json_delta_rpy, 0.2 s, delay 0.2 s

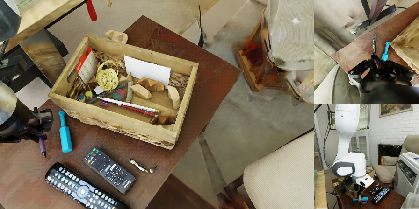R 312 -152 37, -2 2 -100, 42 91 1, 9. Camera 641 -85 545, -31 33 -89, 74 68 -1

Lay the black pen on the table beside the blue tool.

{"arm": {"position": {"x": 0.0, "y": -0.1, "z": -1.8}, "grip": 0.00}}
